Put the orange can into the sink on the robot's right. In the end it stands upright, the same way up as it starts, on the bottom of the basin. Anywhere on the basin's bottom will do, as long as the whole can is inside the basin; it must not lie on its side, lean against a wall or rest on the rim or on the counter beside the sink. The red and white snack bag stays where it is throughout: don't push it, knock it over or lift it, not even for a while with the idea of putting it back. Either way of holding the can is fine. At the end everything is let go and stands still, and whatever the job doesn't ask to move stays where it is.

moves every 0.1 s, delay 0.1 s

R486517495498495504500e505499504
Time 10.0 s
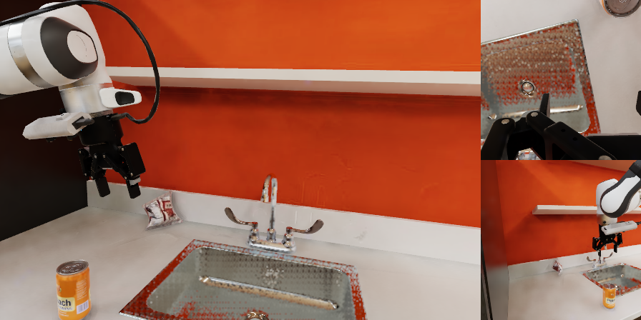C510 R446551396521597508414514549087e414443282

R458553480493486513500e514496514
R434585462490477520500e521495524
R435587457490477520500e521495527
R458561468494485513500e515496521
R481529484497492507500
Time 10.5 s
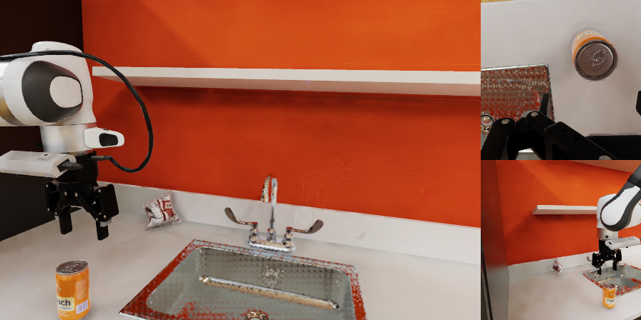C510 R429572386505600501405504532087e418442286

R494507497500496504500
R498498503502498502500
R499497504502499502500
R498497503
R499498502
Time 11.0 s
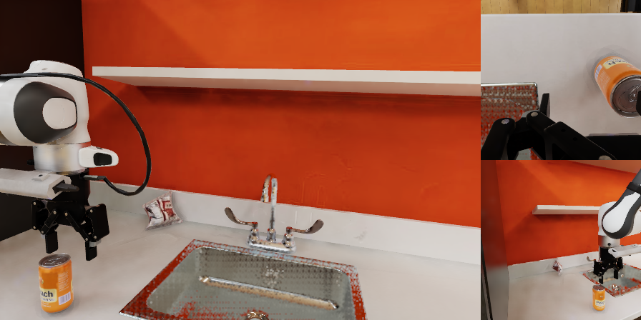C510 R427577384501600499404501527087e419441289

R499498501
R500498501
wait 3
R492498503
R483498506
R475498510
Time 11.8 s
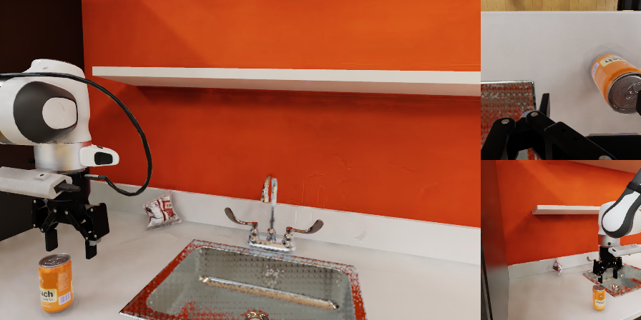C510 R426577384500600500404500527087e420441289

R470498513
R472499512
R475501511
R484510507498502499500
R490519504497502500500
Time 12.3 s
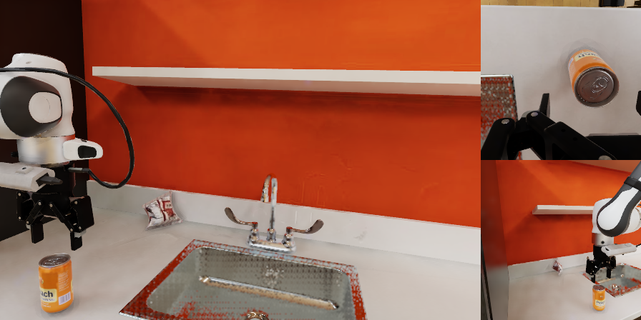C510 R417574388500600503403499525087e419441290

R495527503497502500500
R496533503497502500500
R497536502498502499500
R497537501498502499500
R498533500498502499500
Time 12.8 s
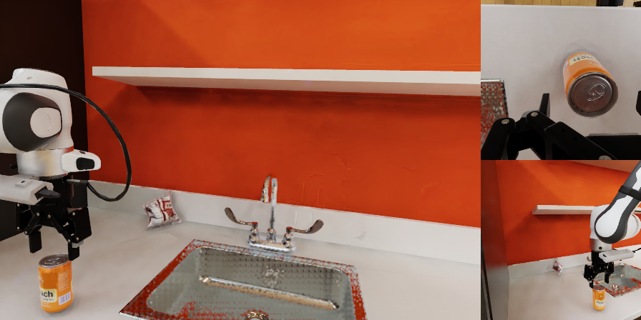C510 R415581389499600502403498525087e420441297

R500528500
R501521500
R502515500
R502511500
R502509500
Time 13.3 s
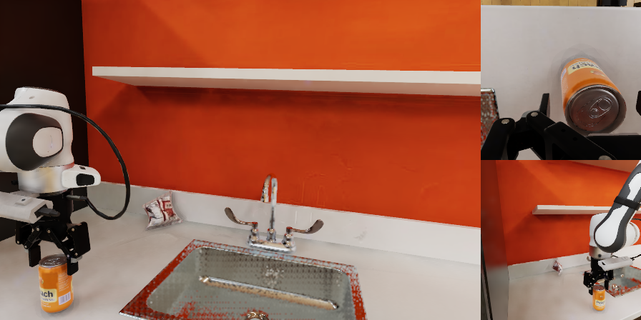C510 R415588389498600501403498526087e420441305

R502507500499501498460
R502507500499501498460
R502507500499501498460
R502506500499501498460
R501504501499501499460
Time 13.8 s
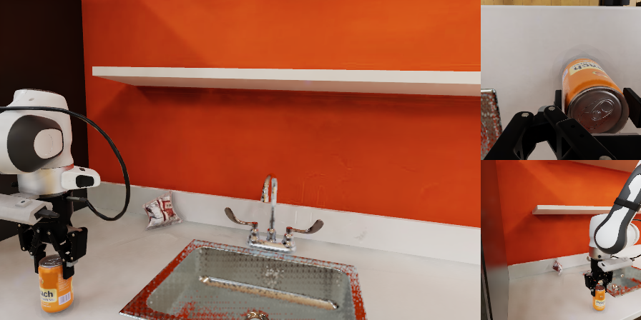C510 R415589389499600501403499526061e420441306

R500503501499501500460
R502495501499500500460
R502486501499500500460
R513473504
R522459506
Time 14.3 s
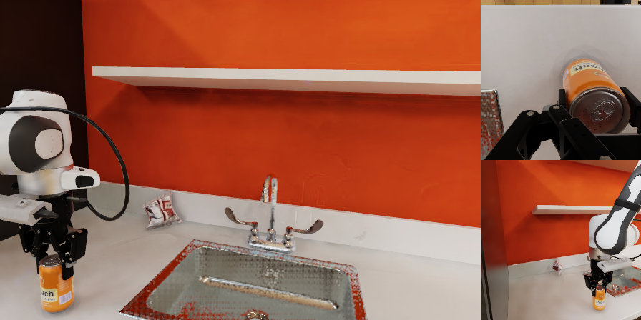C510 R415589389500600500404500527057e420441306

R531453508
R536451508
R527462504
R515473499
R505482496
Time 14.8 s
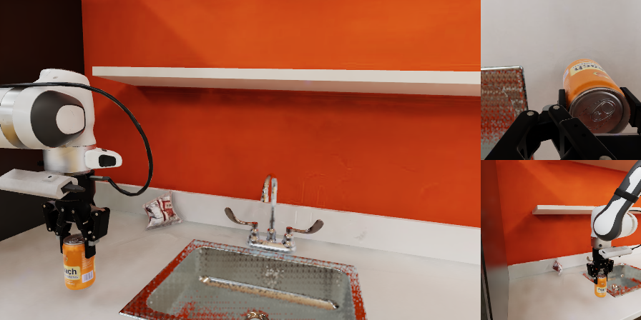C510 R425579393501600500404500529057e421441300

R501486495
R500487495
R500487495
R500487496
R499489497
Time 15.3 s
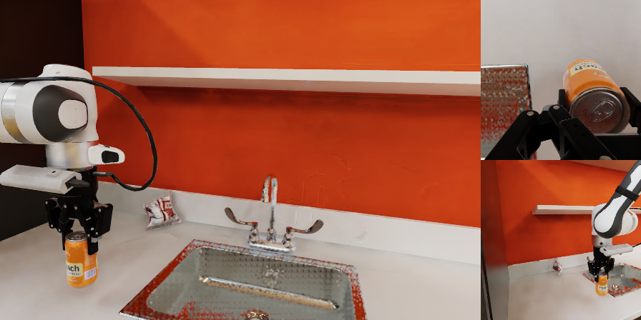C510 R426577392501600500404501528057e420441298

R498493498
R497498499
R497502499
R498504499
R499504499
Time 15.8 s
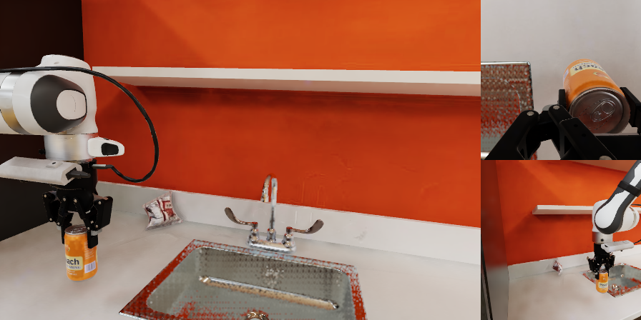C510 R426574392501600500403501526057e420441294

R499504499
R499504500
R499503501
R499502502
R499502502
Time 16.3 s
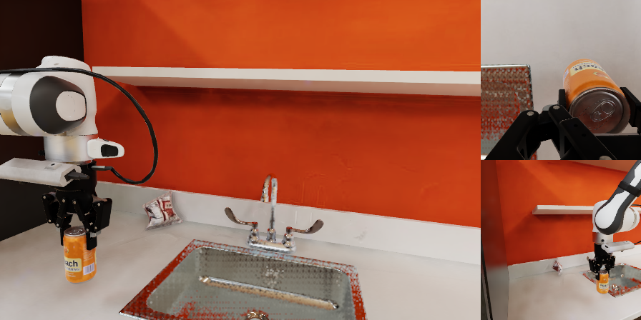C510 R426574391500600499404501527057e420441294

R500502502
R500501503
R500501503
R500500503
R500500503
R500500503
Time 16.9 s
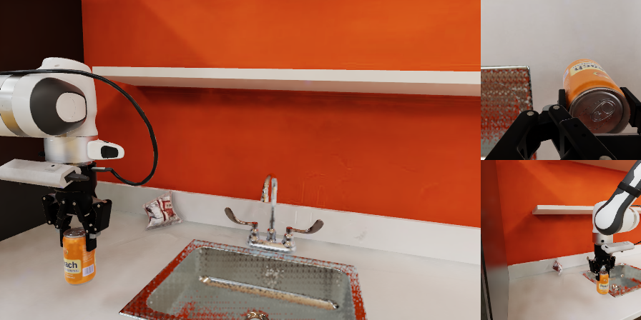C510 R426575391500600499404500527057e420441295

R500500503
hold
hold
hold
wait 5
R511500502
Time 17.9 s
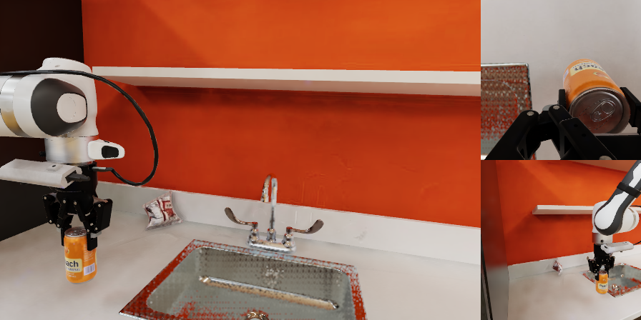C510 R426575392500600500404500527057e421441296

R522500505
R537500509
R548500512
R553501513
R555502514
R554502514
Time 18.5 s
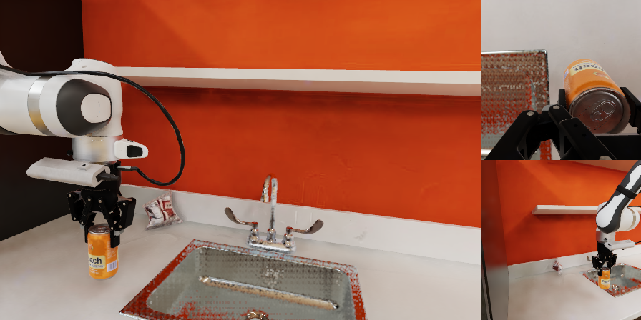C510 R438574395499600501404498527057e423441299

R553502514
R553502514
R554502513
R554502513
R554503512
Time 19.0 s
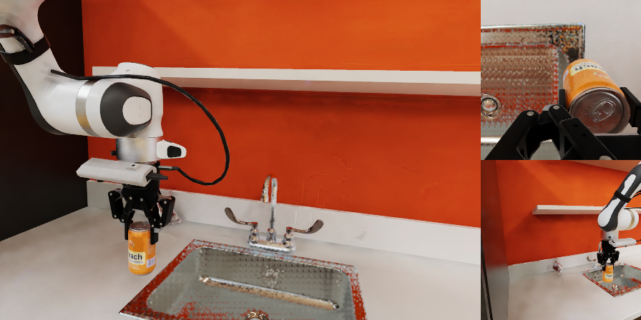C510 R456574401499600502404498527057e427442307

R553504512
R552505511
R550511510497499499490
R549517510497499499490
R546522509
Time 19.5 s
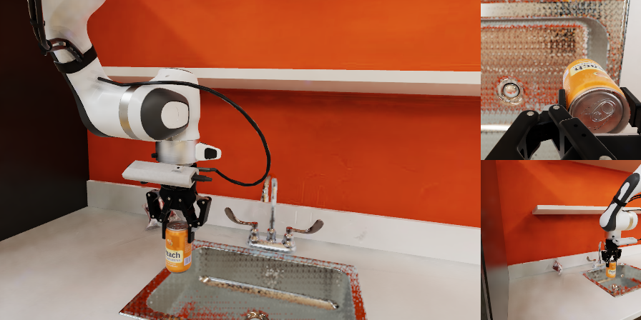C510 R474576406500600502404499527057e433444316

R539532508
R531540508
R525545508
R517549506
R512551505
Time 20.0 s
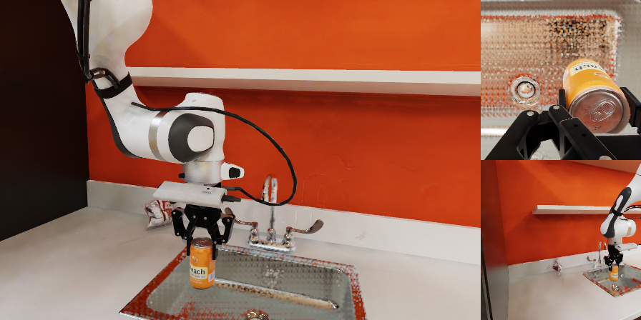C510 R486588408500600500404500527057e439449328

R508551503
R505548502
R504542502
R503535502
R502526503
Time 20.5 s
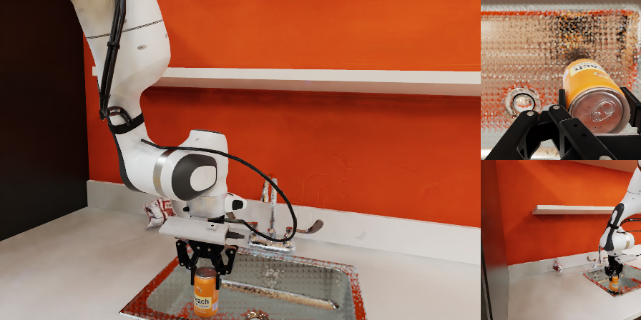C510 R488605408501600499404501527057e445457340

R502520503
R501516502
R501513502
R500512501
R500511501
